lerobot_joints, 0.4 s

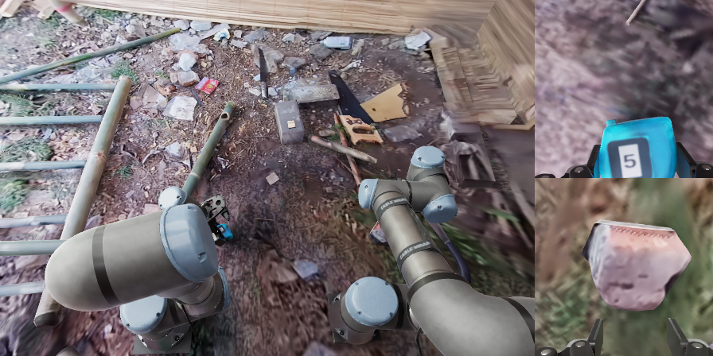R joints -96 -71 -137 -69 82 -63, 255 -481 128, -14 -13 -98, 84 -54 -5, 58. L joints -74 -83 -158 -29 70 79, 291 132 26, 9 -33 -94, -90 -43 7, 65. Camera -196 -3 1070, 57 -3 -82, -3 -100 1
{"right_j1.pos": -95.6, "right_j2.pos": -71.1, "right_j3.pos": -136.9, "right_j4.pos": -69.4, "right_j5.pos": 81.8, "right_j6.pos": -62.6, "right_grip.pos": 66, "left_j1.pos": -74.1, "left_j2.pos": -83.2, "left_j3.pos": -157.8, "left_j4.pos": -29.3, "left_j5.pos": 69.8, "left_j6.pos": 79.2, "left_grip.pos": 74}

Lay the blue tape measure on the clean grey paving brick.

{"right_j1.pos": -95.6, "right_j2.pos": -71.1, "right_j3.pos": -136.9, "right_j4.pos": -69.4, "right_j5.pos": 81.8, "right_j6.pos": -62.6, "right_grip.pos": 66, "left_j1.pos": -74.8, "left_j2.pos": -76.4, "left_j3.pos": -152.6, "left_j4.pos": -40.9, "left_j5.pos": 69.8, "left_j6.pos": 78.3, "left_grip.pos": 29}
